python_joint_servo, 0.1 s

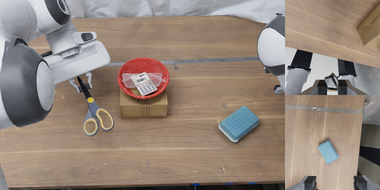R joints 29 -16 -34 -140 -10 126 132, 453 -297 297, 0 1 -100, -100 -8 -1, 50. L joints 5 37 -4 -89 -17 79 25, 529 190 186, -70 -34 -63, 42 -91 2, 14. Camera 11 43 874, 57 -2 -82, -4 -100 0
right.servo_j([0.511, -0.277, -0.597, -2.435, -0.179, 2.203, 2.303])
right.gripper.move(0.050)
left.servo_j([0.086, 0.654, -0.076, -1.559, -0.300, 1.384, 0.436])
left.gripper.move(0.014)

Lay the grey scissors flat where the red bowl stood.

right.servo_j([0.516, -0.261, -0.598, -2.426, -0.178, 2.205, 2.304])
left.servo_j([0.094, 0.758, -0.066, -1.385, -0.150, 1.257, 0.568])
left.gripper.move(0.000)
